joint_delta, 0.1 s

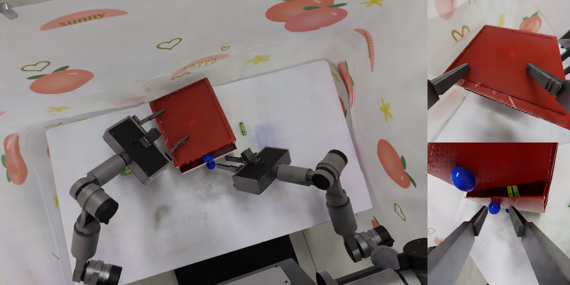R joints 102 -90 -95 -108 39 86 5, 348 -78 141, 39 65 -66, 30 -76 -57, 35. L joints -114 -97 125 -108 -30 82 19, 484 25 231, 31 -72 -62, -92 -40 0, 92. Camera 323 -36 1309, 8 -3 -100, -32 -95 0

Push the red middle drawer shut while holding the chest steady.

R511498500512498495496499 L505500503499507503495500
